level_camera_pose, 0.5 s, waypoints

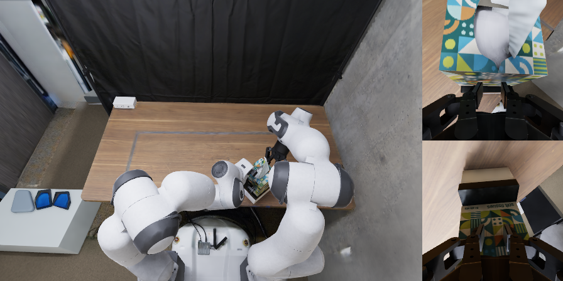R 297 1066 564, -35 84 -41, 61 -12 -78, 28. L 181 1069 471, 47 86 20, 60 -15 -79, 28. Camera 1236, 0 83 56, 100 0 0
R574766391465584459561488422028 L545767368547586520560485421028

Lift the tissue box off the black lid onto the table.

R574756393460583461550485415028 L553756380550586514550484415028
